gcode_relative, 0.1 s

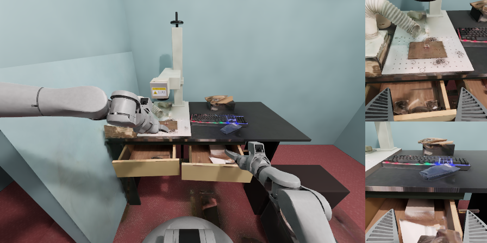R 424 -270 8, 91 0 -41, 0 -100 0, 119. L 438 168 134, 72 -4 -69, -5 -100 0, 119. Base. Camera -120 26 510, 87 0 -50, 0 -100 0

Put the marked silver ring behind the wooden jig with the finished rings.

T1 G91 G1 X0.0 Y0.0 Z0.0 A0.0 B0.0 C0.0 S118.7
M100 (base) 4.4 -2.3 0.0
